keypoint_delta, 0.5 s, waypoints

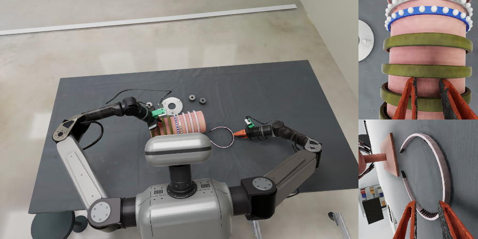R 305 1162 528, -88 47 6, 47 88 -4, 22. L -123 990 522, 46 88 10, 22 0 -98, 22. Camera 1200, -2 88 48, 100 2 0

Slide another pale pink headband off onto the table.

R374323536561600482600577492 L500504500497502505499502496
